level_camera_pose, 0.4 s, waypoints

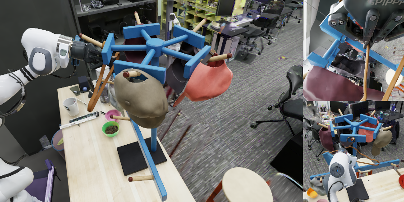R -177 405 733, 95 32 6, -26 86 -45, 6. Camera 1039, 0 67 75, 100 0 0
R456601433595532506474586455006

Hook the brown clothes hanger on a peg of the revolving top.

R456601435595532503473585455000
